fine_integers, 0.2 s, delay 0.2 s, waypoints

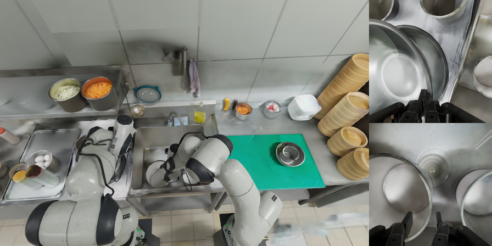R 398 64 199, 0 11 -99, -2 -99 -11, 39. L 392 354 511, -4 33 -94, 26 -91 -32, 3. Camera -100 -7 1540, 56 -3 -83, -6 -100 -1
39804,6434,19923,-30329,278,35,3927,39216,35426,51066,-27824,-3720,-110,277

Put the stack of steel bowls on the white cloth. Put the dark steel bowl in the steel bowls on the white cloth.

40191,6044,18082,-30519,-1,15,3984,39276,35941,51138,-27710,-3819,-6,0
